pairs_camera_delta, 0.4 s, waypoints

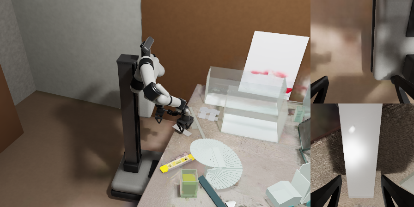R 200 176 1915, 1 83 56, 72 -39 57, 54. L 43 141 2499, 1 83 56, -20 55 -81, 89. Base. Camera 1249, 0 -83 -56

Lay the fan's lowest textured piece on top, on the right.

R: position x=+1 y=+8 z=+6 rotation rx=+0.1 ry=+0.0 rz=+0.0 grip=+2 | L: position x=+0 y=+0 z=+0 rotation rx=-0.1 ry=+0.0 rz=+0.0 grip=+1 | base forward=+0 left=+0 turn_left=+0.0
